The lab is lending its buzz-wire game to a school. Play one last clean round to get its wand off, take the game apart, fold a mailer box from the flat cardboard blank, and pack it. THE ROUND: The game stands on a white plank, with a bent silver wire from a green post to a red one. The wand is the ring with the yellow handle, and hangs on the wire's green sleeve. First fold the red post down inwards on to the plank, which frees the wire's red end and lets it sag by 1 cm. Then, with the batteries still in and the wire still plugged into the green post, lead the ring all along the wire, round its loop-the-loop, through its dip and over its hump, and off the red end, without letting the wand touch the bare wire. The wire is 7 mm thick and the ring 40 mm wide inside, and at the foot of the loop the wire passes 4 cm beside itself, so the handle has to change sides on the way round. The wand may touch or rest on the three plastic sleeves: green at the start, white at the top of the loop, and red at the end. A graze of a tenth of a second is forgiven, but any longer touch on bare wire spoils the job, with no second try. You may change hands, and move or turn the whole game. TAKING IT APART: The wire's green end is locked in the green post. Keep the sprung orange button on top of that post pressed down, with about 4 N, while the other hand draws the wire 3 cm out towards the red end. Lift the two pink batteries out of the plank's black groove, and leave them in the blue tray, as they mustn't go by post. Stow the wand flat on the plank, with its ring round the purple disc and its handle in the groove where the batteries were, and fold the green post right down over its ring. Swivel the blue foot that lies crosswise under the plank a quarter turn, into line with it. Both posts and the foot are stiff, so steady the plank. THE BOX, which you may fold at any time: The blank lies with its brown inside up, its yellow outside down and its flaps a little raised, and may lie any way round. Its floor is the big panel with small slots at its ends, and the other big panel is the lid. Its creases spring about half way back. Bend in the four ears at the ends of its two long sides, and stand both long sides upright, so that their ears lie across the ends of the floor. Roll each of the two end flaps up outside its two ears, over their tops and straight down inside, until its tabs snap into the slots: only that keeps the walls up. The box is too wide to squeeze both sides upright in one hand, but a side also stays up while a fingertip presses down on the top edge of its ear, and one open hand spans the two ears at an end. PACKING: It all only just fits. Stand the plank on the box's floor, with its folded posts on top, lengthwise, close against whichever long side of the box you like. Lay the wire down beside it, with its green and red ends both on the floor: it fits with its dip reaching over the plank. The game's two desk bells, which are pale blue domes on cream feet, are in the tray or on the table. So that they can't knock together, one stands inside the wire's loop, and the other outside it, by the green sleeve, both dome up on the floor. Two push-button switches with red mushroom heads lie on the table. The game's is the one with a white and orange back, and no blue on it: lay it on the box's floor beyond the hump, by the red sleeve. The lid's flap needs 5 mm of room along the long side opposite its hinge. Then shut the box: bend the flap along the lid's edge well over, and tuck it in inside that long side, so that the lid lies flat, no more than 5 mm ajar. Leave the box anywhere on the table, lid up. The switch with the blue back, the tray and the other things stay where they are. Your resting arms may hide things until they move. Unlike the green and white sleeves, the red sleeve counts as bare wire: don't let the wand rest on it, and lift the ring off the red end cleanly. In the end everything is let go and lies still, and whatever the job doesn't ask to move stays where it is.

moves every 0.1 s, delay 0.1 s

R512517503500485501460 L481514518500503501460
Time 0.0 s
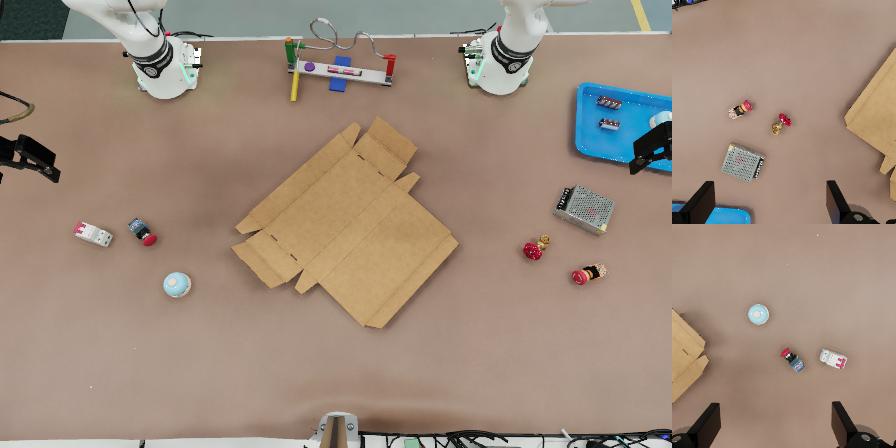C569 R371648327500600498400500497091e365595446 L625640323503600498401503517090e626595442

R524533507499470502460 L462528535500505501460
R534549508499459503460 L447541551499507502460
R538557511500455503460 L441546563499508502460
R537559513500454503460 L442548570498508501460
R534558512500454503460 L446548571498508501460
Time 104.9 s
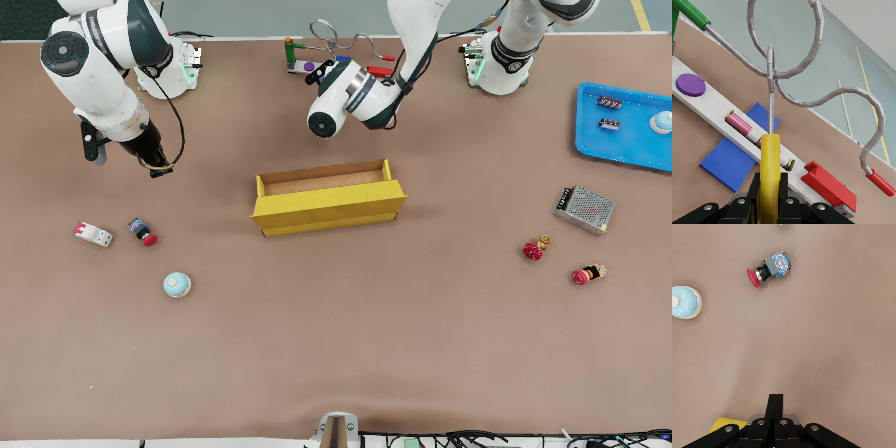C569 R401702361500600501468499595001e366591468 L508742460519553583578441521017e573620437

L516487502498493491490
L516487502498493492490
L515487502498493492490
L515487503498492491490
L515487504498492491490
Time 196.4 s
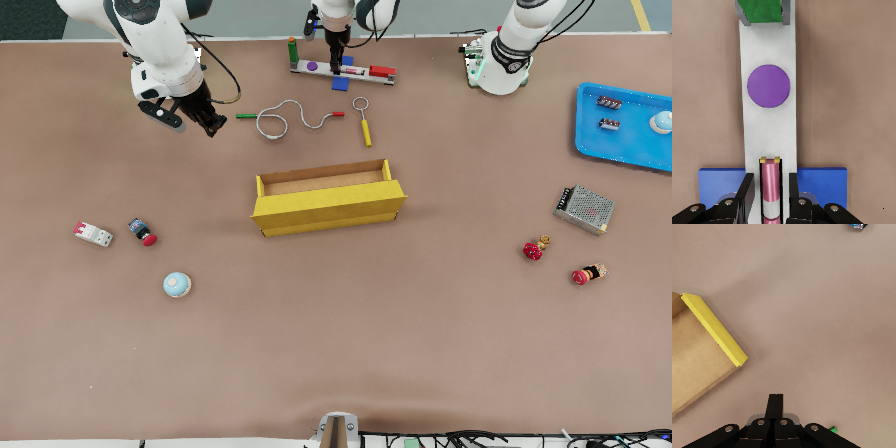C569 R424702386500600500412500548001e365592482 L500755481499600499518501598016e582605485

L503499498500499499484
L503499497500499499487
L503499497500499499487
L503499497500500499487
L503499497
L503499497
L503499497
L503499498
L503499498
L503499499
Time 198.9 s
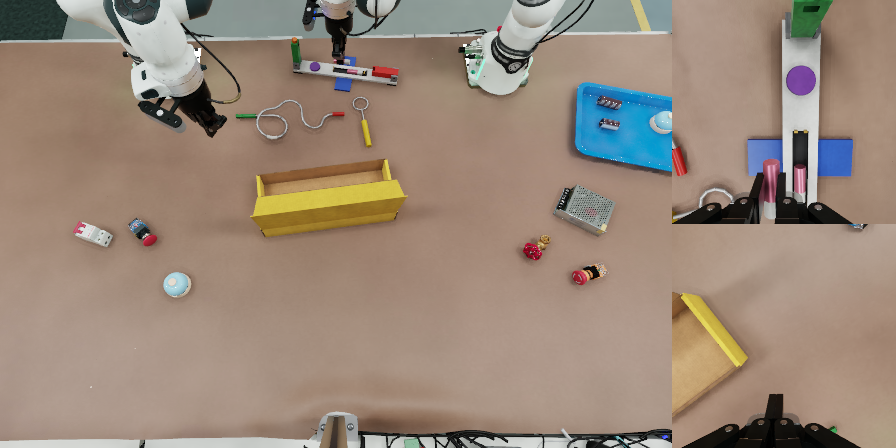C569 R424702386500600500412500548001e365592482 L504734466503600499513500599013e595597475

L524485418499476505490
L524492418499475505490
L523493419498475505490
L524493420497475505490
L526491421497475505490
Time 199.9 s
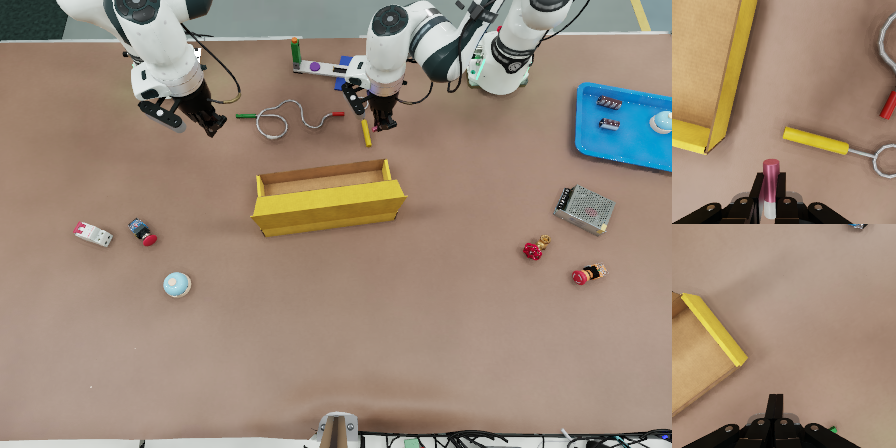C569 R424702386500600500412500548001e365592482 L532732405503600501455500589013e607594458

L548492433498479504490
L552492435497479504490
L555493437497479503490
L558493441497479503490
L560492444497480503490
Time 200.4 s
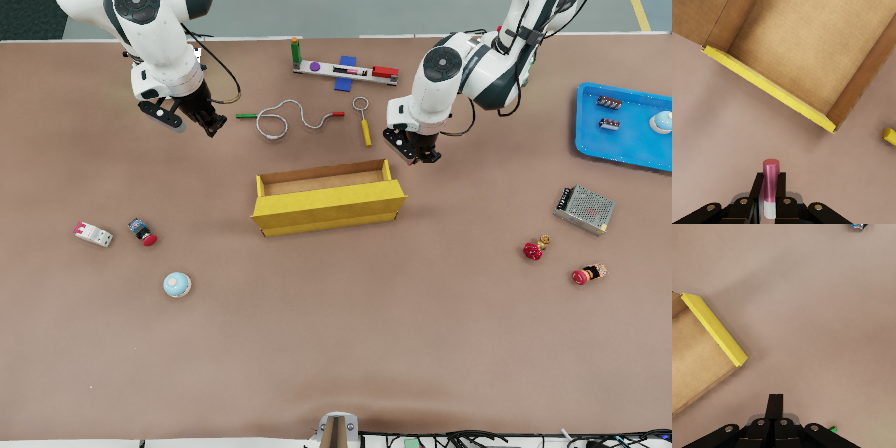C569 R424702386500600500412500548001e365592482 L555733381503600502431500572013e611593453

L564492448497480503490
L566492452496480503490
L570493456496480503490
L574493458496480502490
L577493463496480502490
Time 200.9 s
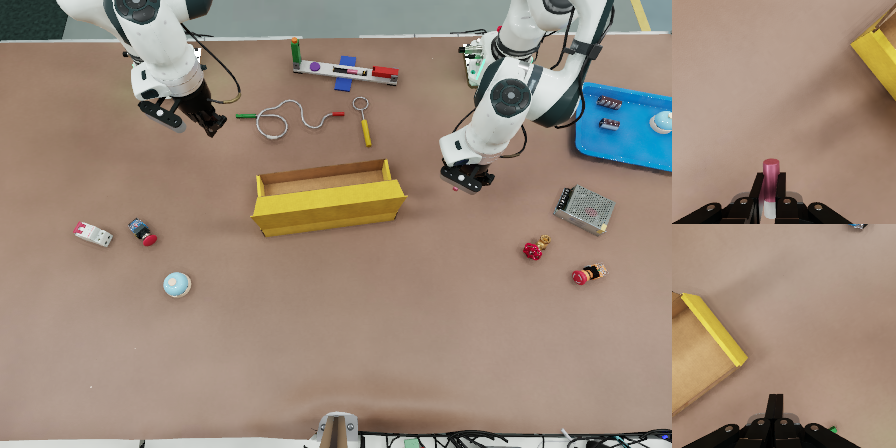C569 R424702386500600500412500548001e365592482 L581732365503600503415501553013e615593449

L579493466496480501490
L580493472496481501490
L581493476496481501490
L581494482496481501490
L582494486496480501490
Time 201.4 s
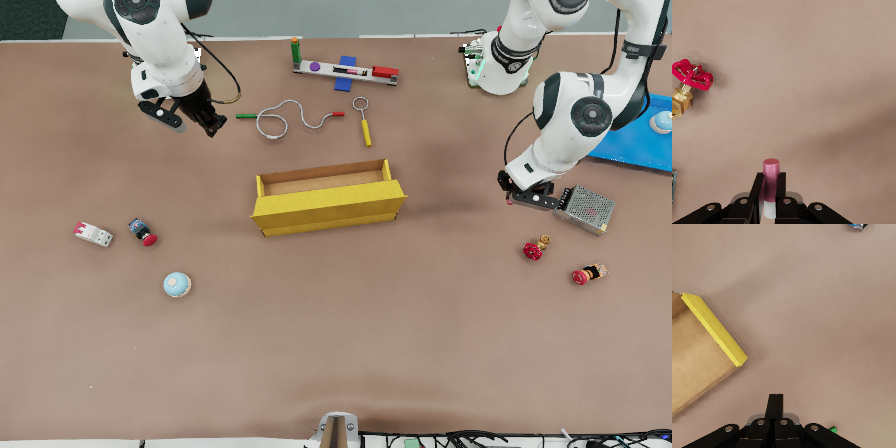C569 R424702386500600500412500548001e365592482 L613732356503600503404502528013e621593447

L582494492496480500490
L583493495496480500490
L582493500496480500490
L582493504496480500490
L582493509497481500490
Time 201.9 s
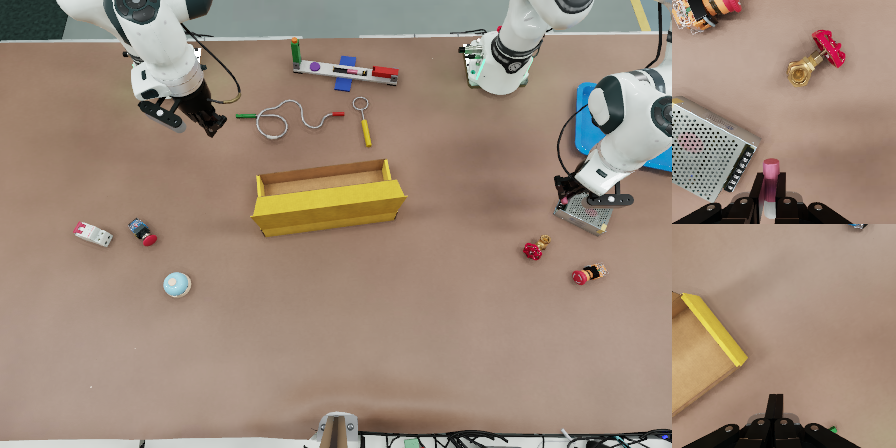C569 R424702386500600500412500548001e365592482 L649732358502600504400502498013e628593447

L582494512497481501490
L581495518496480501490e520500505
L582496522496479499490e518500504
L579495526496476499490
L575494528494475499490
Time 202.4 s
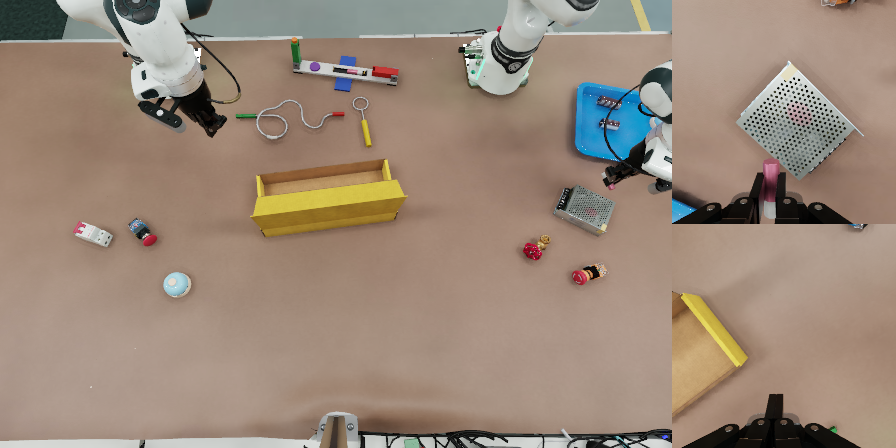C569 R424702386500600500412500548001e365592482 L680732369499600504404500471013e634593448

L570494534495474499490
L567494538495474499490
L568494543495474497490
L570493547496475495490
L569499548497477495490
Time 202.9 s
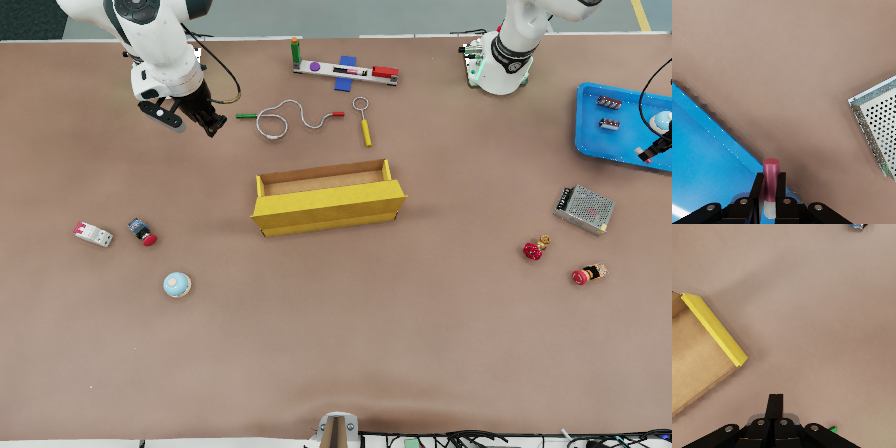C569 R424702386500600500412500548001e365592482 L707732389500600504418502443013e639594449

L567505547497478495490e496509468
L561524541498486495490
L549525530501492494490
L544542527504497494490
L533544514504499494490
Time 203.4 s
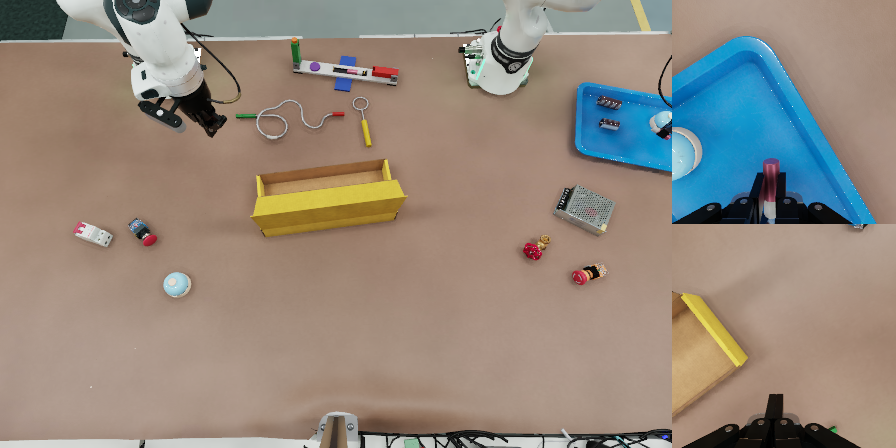C569 R424702386500600500412500548001e365592482 L722738406497600498430497428013e641597442

L528544505503500494490
L522537500503500495490
L519528495502500495490
L517518493500500496490
L516512492499500496490
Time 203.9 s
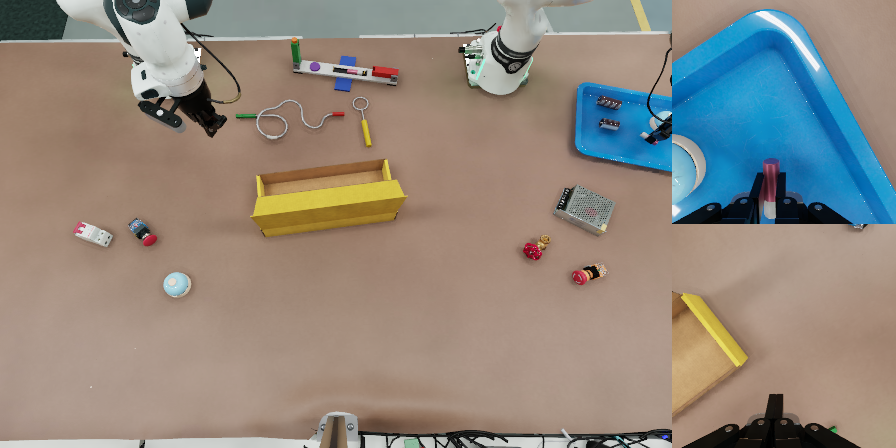C569 R424702386500600500412500548001e365592482 L725751408498600502430500429013e644604428

L516508493499500496490
L515507494499500496490
L512506494499500496490
L508506493498500497490
L508504493498499497490
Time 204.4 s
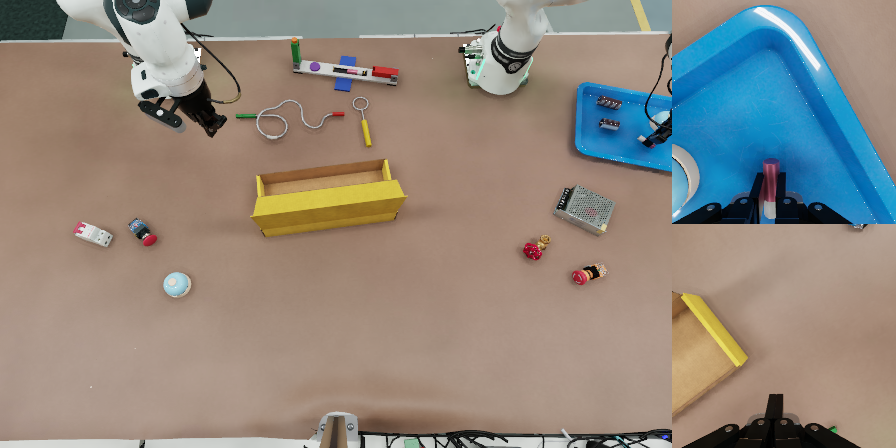C569 R424702386500600500412500548001e365592482 L726754408498600501430500429013e645606425

L509502494499499497490
L511501495499499497490
L511501496499500496490
L511501496499500496490
L511501496499500496490
L510501496
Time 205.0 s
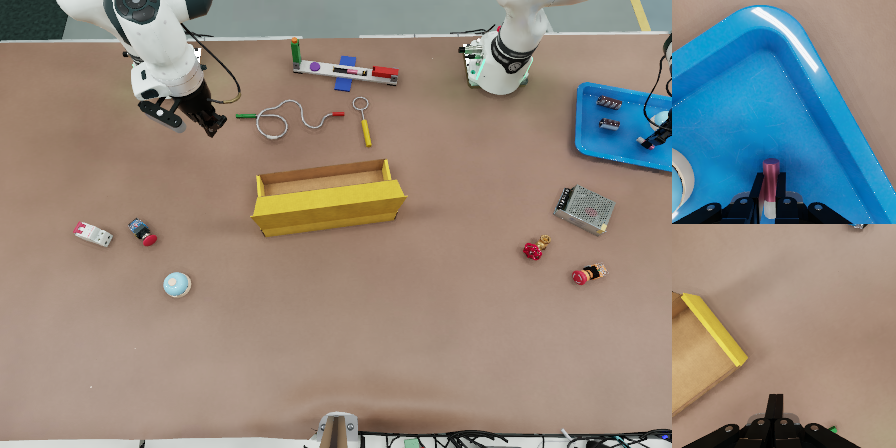C569 R424702386500600500412500548001e365592482 L726755407499600500430500429013e646606424

L507501497
L505500498
L503500499
hold
hold
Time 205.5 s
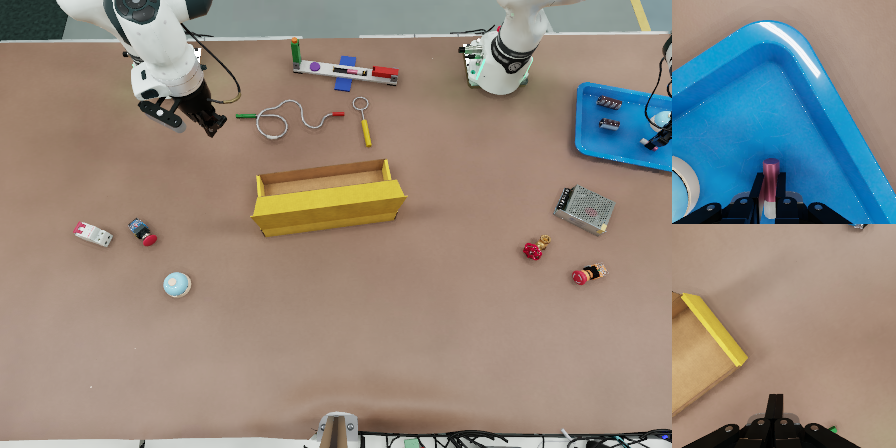C569 R424702386500600500412500548001e365592482 L728755406501600500430501429013e646607424

hold
hold
L496499499500499501515
L493497498499499502515
L492474497498499502515
L491451495498499503508
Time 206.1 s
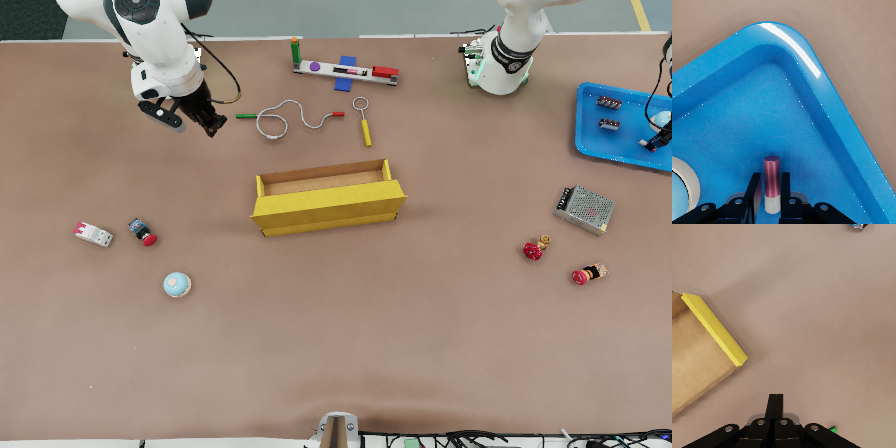C569 R424702386500600500412500548001e365592482 L728755406501600500430501429028e645605427

L479433486498499503500
L465424476497499505500
L444439461497505505500
L428460454496512506500
L420483448498519505500
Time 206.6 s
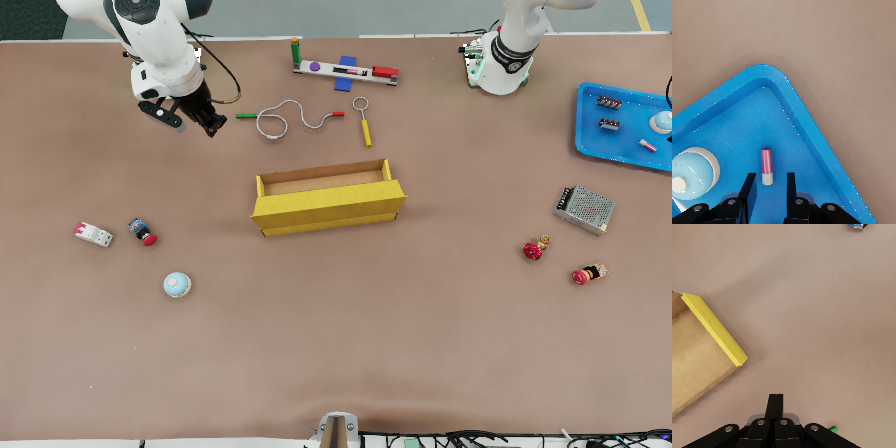C569 R424702386500600500412500548001e365592482 L726733398504600502428505431028e639597439

L421496446500524503500
L423502447501524502500
L426504448503523501500
L425502451502524500500
L425500455502525500500
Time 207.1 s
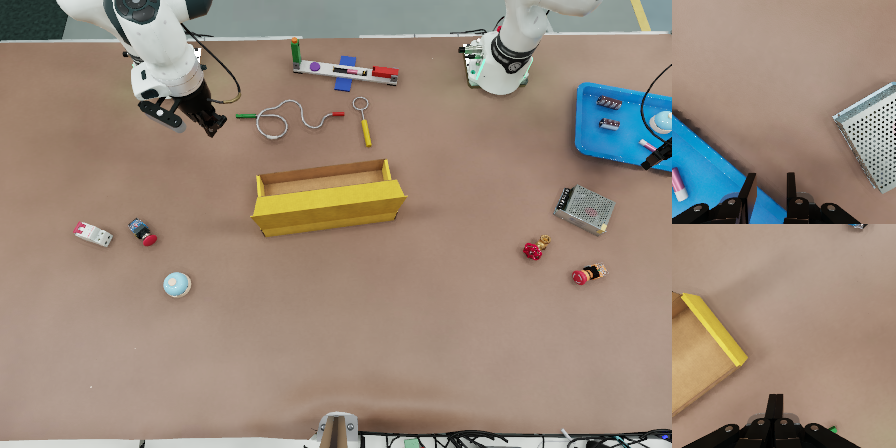C569 R424702386500600500412500548001e365592482 L698730375501600499411501455028e638593450

L424499462501523500500
L423499466500522500500
L422498473500521500500
L420498477500521500500
L417497482500521499500
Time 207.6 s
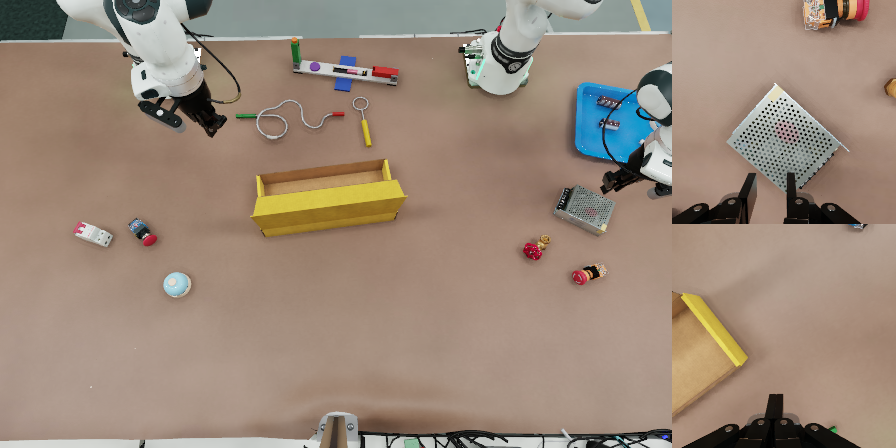C569 R424702386500600500412500548001e365592482 L665731358500600499401500485028e632593447

L416497486501521499500
L415497491501521499500
L416497495501520498500
L417496500501520498500
L417496504500520498500
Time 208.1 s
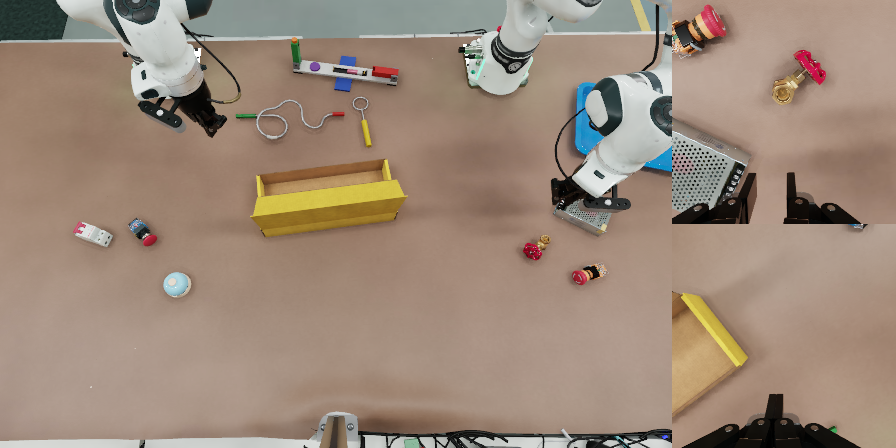C569 R424702386500600500412500548001e365592482 L636731352500600499401500511028e627594446

L418496510500520498500
L418496514500520498500
L419496519500519498500
L420496523500519498500
L422496527500520498500
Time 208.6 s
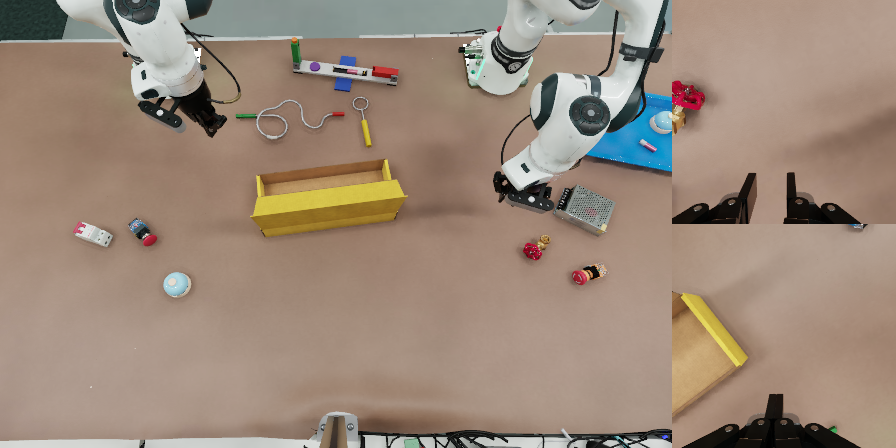C569 R424702386500600500412500548001e365592482 L599732355500600500408500539028e620594447

L423496531499520498500
L426496536499520497500
L428496539499520497500
L431496544499519498500
L433496547499519498500
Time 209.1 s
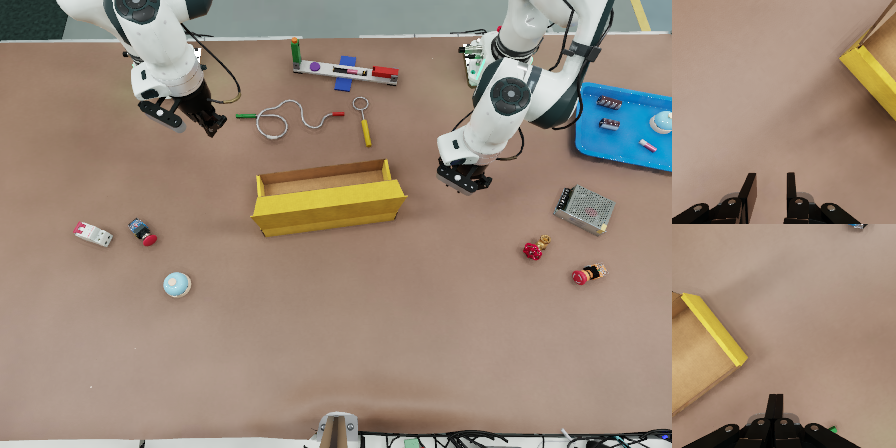C569 R424702386500600500413500548001e365592482 L571732366499600500421500561028e615594449

L437496551499519498500
L439497554498520498500
L442497558498520497500
L444498561498519497500
L448498564498519497500
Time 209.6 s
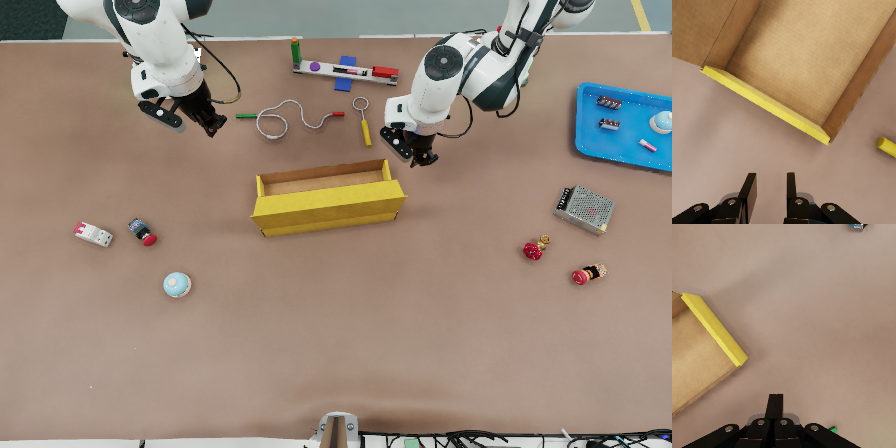C569 R424702386500600500413500548001e365592482 L542732388499600500442499581028e610594453

L451498566498520497500
L458496568497521498500
L463495570497522499500
L470495573497523499500
L476495575497524500500
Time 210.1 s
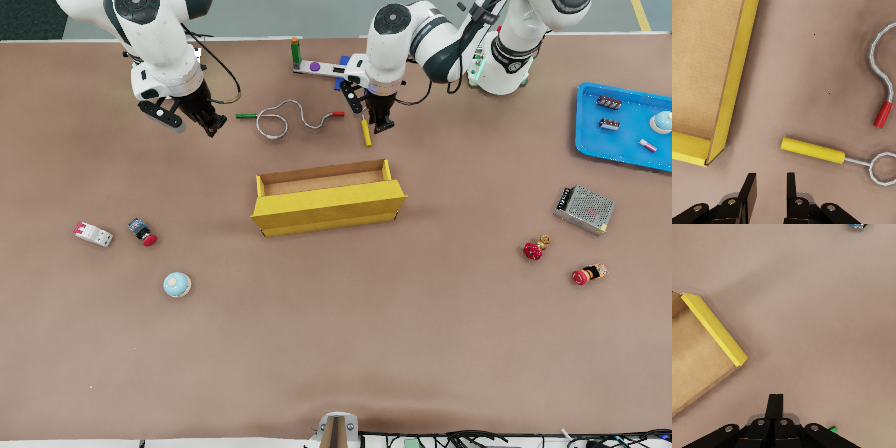C569 R424702386500600500413500548001e365592482 L524731412499600501464499593028e607593458

L485496578497525500500
L492496580497526500500
L500495583497527500500
L504494585497527500500
L506499585497525500500
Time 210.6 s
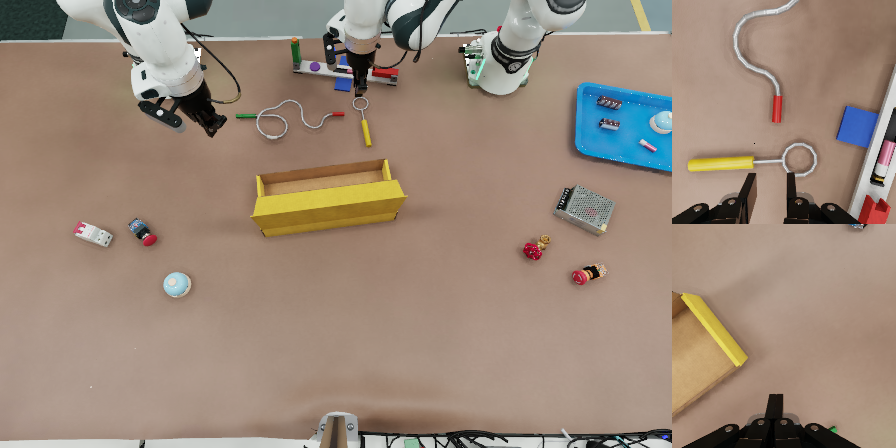C569 R424702386500600500413500548001e365592482 L514732447499600502497498600028e605593464

L506504584498523499500
L507518575497516499500
L508531567497509499500
L507529541497503500500
L507522520497501499500e485505500
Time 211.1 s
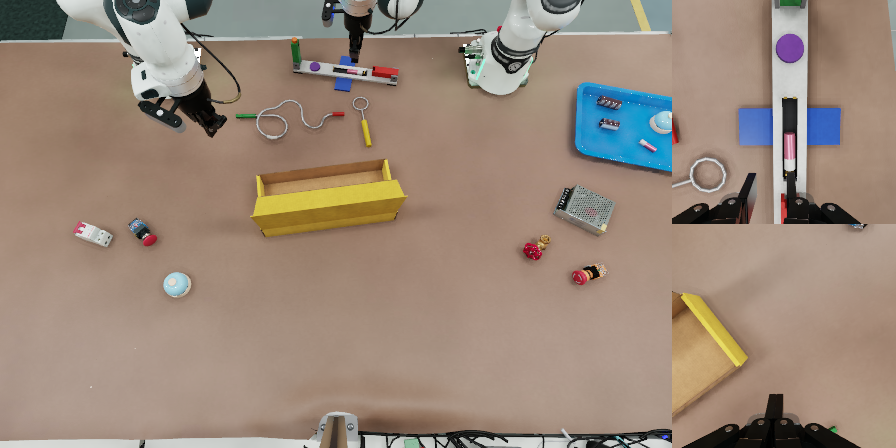C569 R424702386500600500413500548001e365592482 L514736475499600502517498598028e604593469

L505512502497500499500e492502496
L504503494497499500500
L502498490496499500500
L502498492496499501500
L503498497497500500500
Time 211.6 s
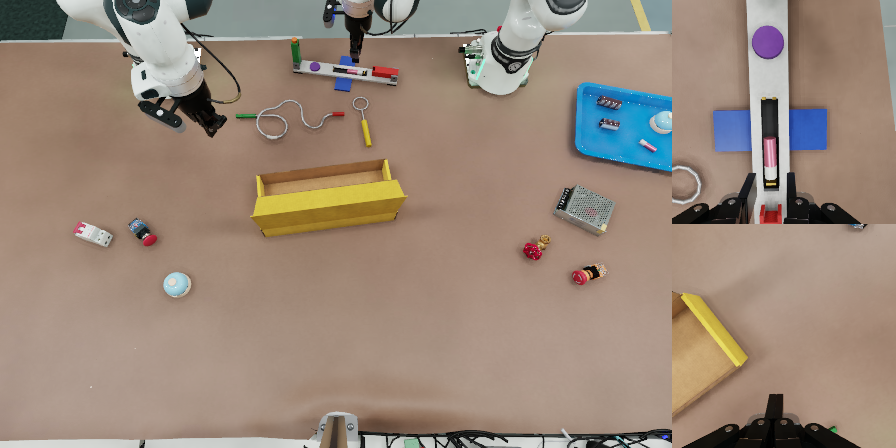C569 R424702386500600500413500548001e365592482 L515741478500600501518499598028e600595469

L503498500
L503498500
L503498498
L503498498
L503498498
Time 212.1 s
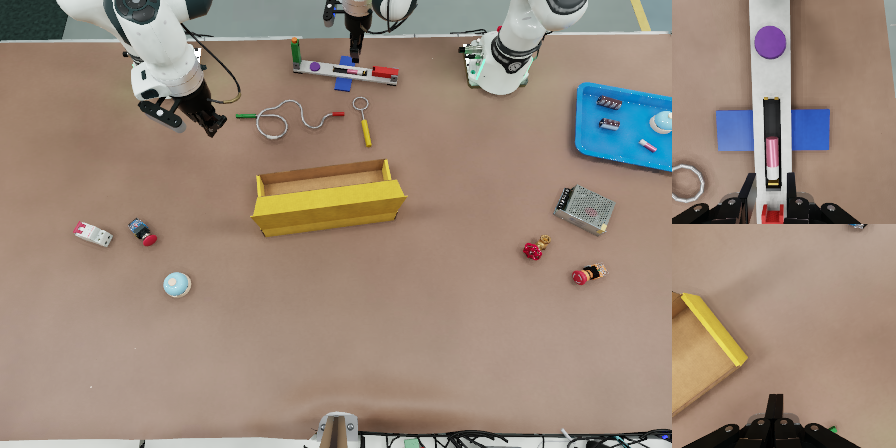C569 R424702386500600500413500548001e365592482 L515741478500600500518500598028e600595469

L503498499
L503498499
L503499500
L503499500
hold
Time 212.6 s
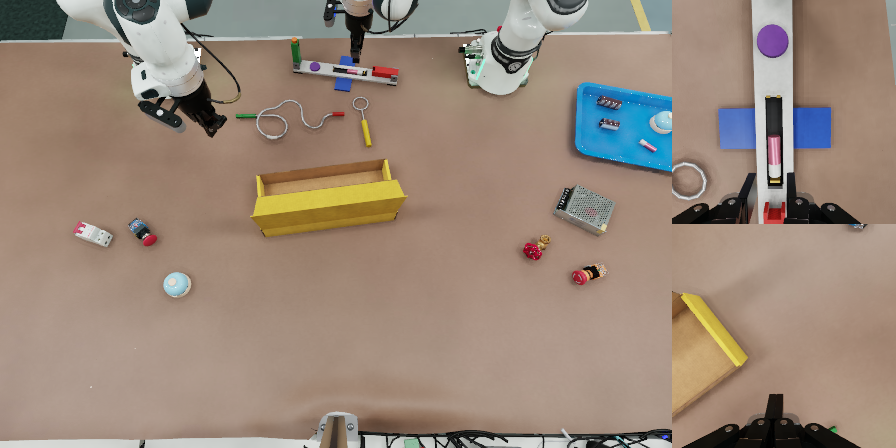C569 R424702386500600500413500548001e365592482 L515740478500600499518501598028e601594469

hold
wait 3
L496509501500500501500
L493517501
L492524501
L490529502
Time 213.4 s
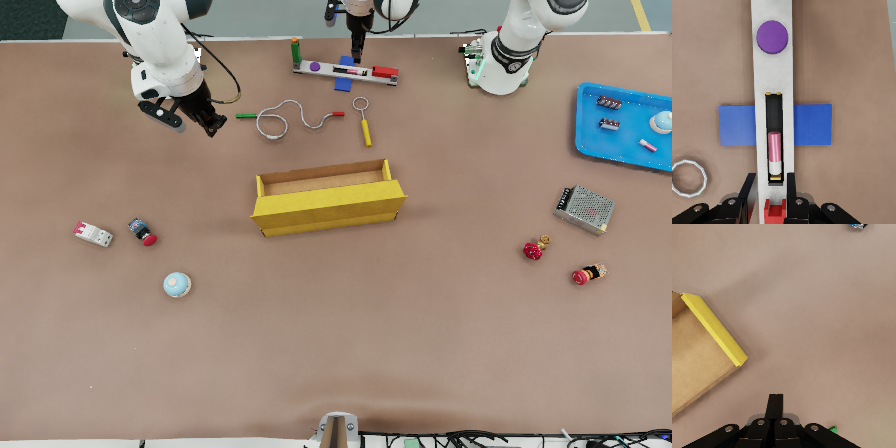C569 R424702386500600500413500548001e365592482 L516740478500600499518501598028e601594469

L489533502
L489533501
L488527500
L488524500
L487520500
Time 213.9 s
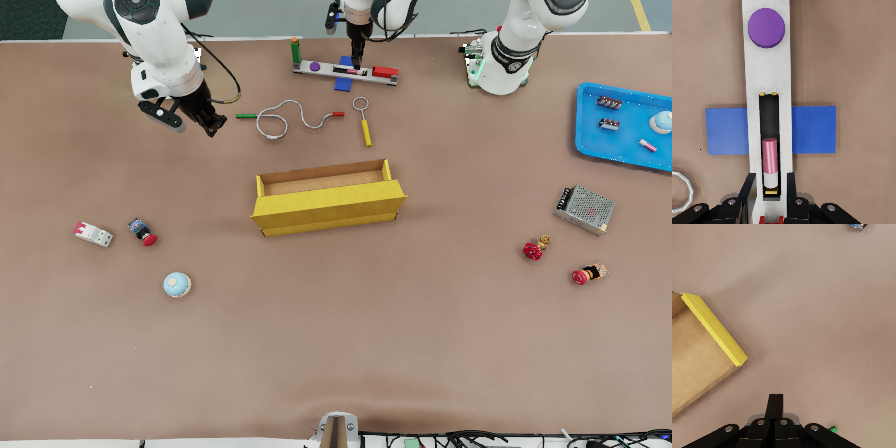C569 R424702386500600500413500548001e365592482 L516749478500600499519501598028e594597468

L486518500
L487517500
L488517500
L489517500
L489517500
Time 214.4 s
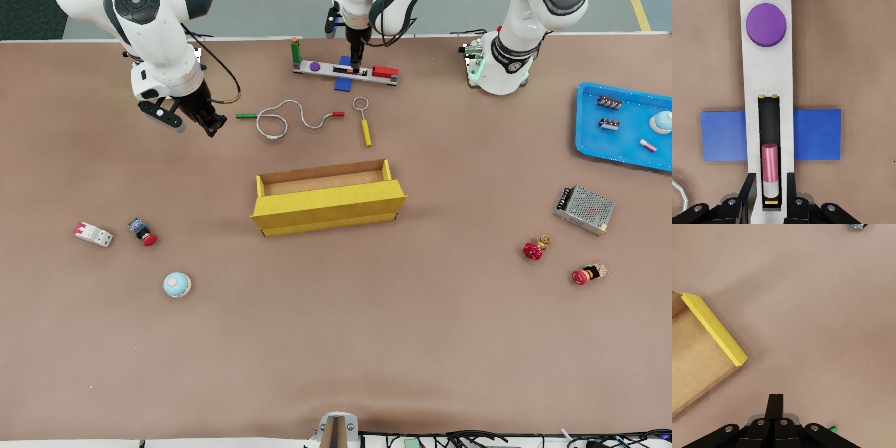C569 R424702386500600500413500548001e365592482 L516751478500600499519501598028e591598467

L491515500
L492513500
L492511500
L492510500
L491510501
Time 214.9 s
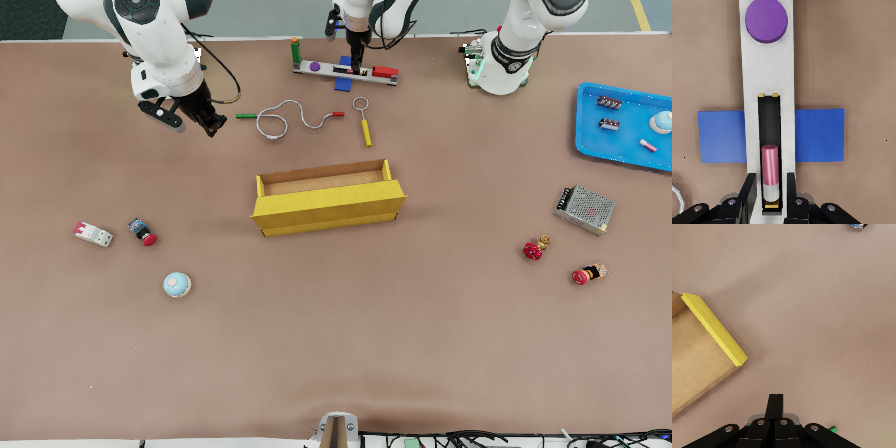C569 R424702386500600500413500548001e365592482 L516753478500600499518501598028e590599467

L491510501
L493509501
L494507501
L495504501
L497501501
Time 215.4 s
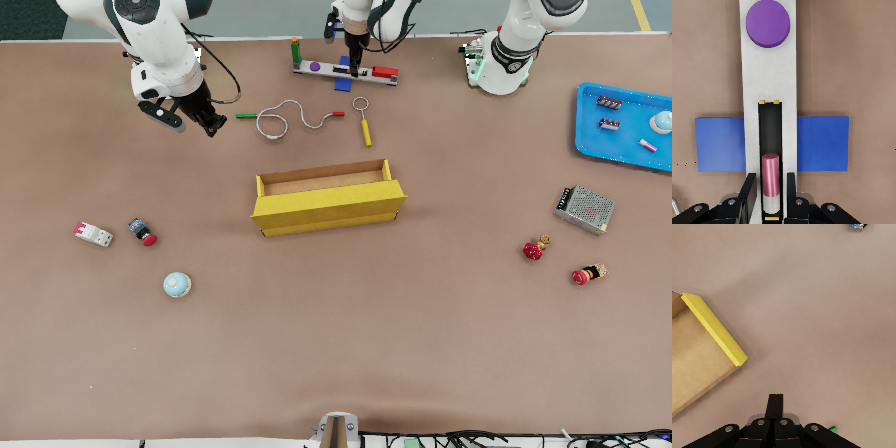C569 R424702386500600500413500548001e365592482 L514755478499600499518501598028e588600467

hold
hold
hold
hold
L502500500500500499472
L502500500500500499472
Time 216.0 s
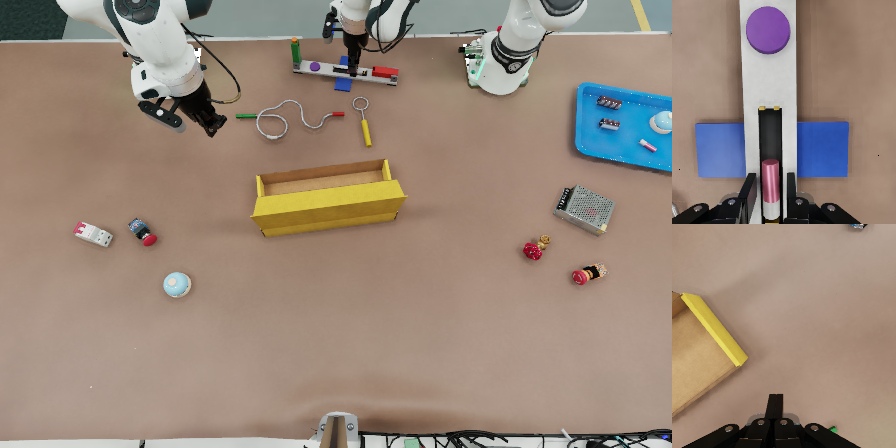C569 R424702386500600500413500548001e365592482 L513755478499600499518501598028e587600467

L502500500500500499472
L503498499500500499487
L503498499500499499487
L503498499500499499487
L503498499
L503498499
L503498499
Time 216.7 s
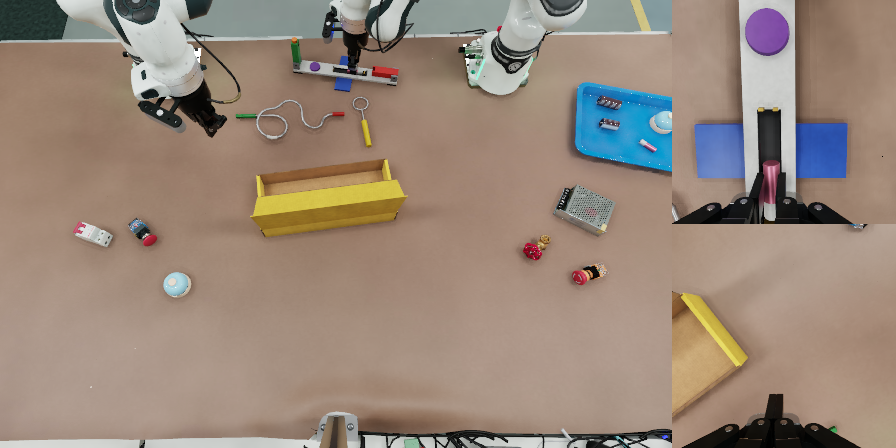C569 R424702386500600500413500548001e365592482 L513755478499600499517501598013e587600467

L503498499
L503498499
L503498499
L503498499
L503498499
L502498500
L502498500
L502498500
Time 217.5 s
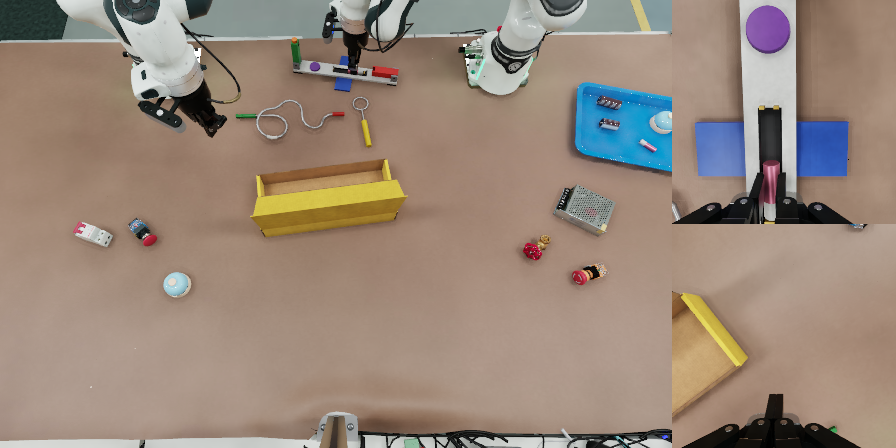C569 R424702386500600500413500548001e365592482 L514755478500600499517501598013e587600467

L501498500
L500498501
L500498501
L500498501
L500498501
L500498501
L500498501
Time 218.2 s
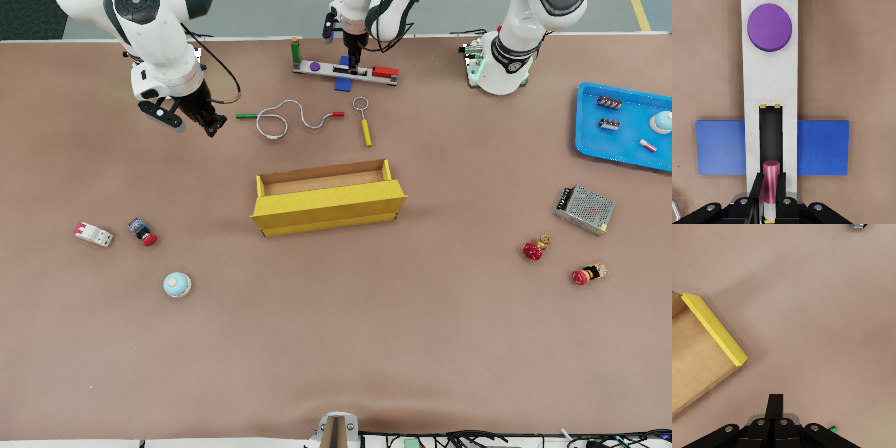C569 R424702386500600500413500548001e365592482 L514755478500600499517501599013e587600467

hold
hold
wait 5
L499493499
L498486499
L499475499
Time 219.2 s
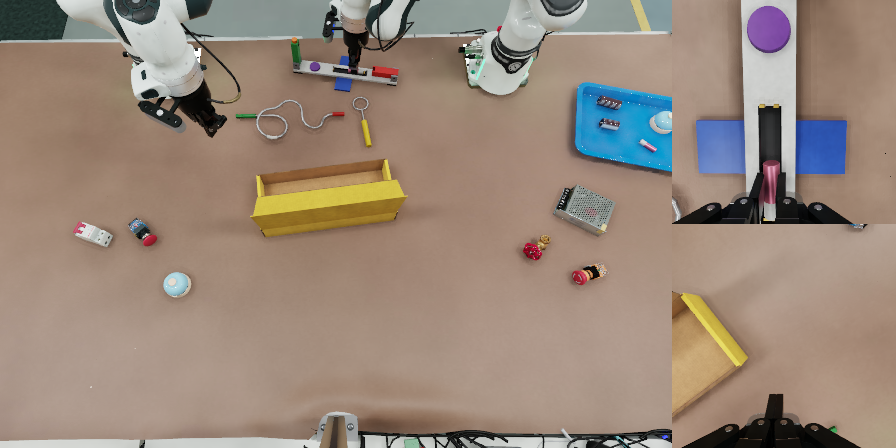C569 R424702386500600500413500548001e365592482 L514753478500600500516501599013e590599467

L499467499
L500454490
L502445482
L504445461500496500490
L505447445500490500490
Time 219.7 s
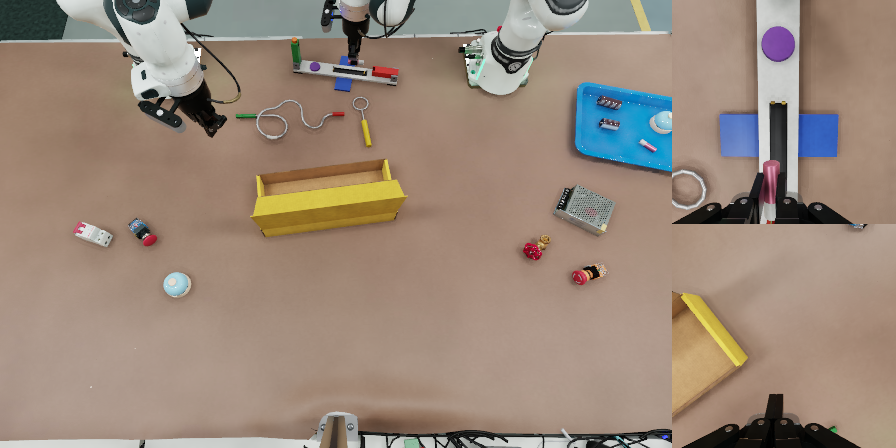C569 R424702386500600500413500548001e365592482 L513738474501600500515500599013e599595467

L506468427499481500490
L506488416499474499490
L507501412500469499490
L507507412501466499490
L509507415501464499490
